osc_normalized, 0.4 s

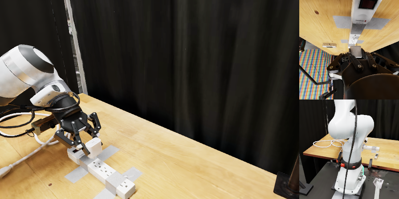R 515 -8 93, 3 -74 -67, 100 3 1, 43. Camera 276 -413 456, 70 56 -43, 62 -79 -1

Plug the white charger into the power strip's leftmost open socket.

[0.010, -0.014, -0.032, -0.037, 0.001, -0.031, 0.94]
